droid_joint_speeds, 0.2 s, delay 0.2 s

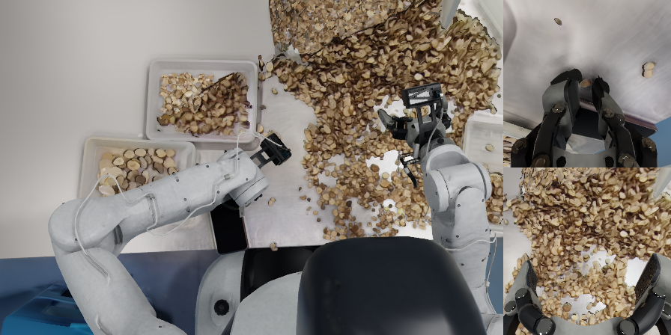R joints -88 -74 90 -126 -75 0 65, 459 -240 193, 80 12 -59, 18 -98 4, 120. L joints 25 -56 4 -100 26 16 -66, 319 108 14, 4 -7 -100, -80 -60 1, 12. Camera 195 105 1275, 13 -1 -99, -4 -100 0

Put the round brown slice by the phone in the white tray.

[0.00, 0.00, 0.00, 0.00, 0.00, 0.00, 0.00, 0.00, -0.30, 0.15, -0.18, 0.35, -0.23, -0.71, -0.11, 1.00]
